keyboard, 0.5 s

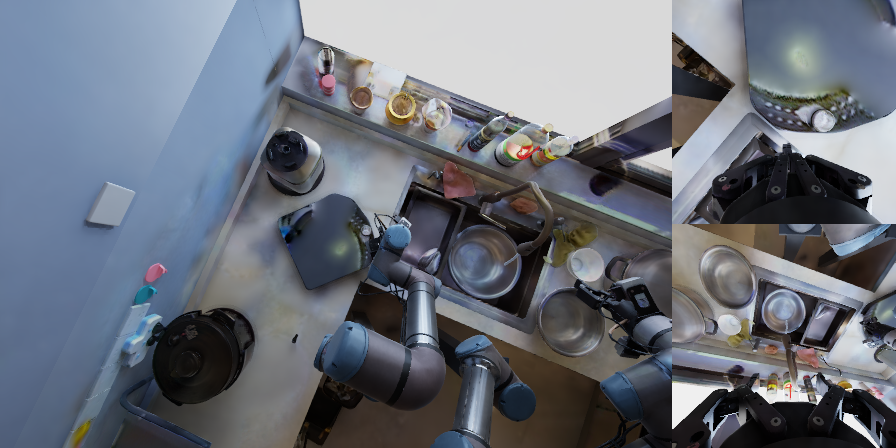R 661 844 -56, 4 88 48, -99 -2 13, 87. L 183 1280 77, 0 100 0, -29 0 96, 0. Camera 1358, -1 99 12, 100 1 0

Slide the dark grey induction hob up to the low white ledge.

L> a11 f37 w9 q2
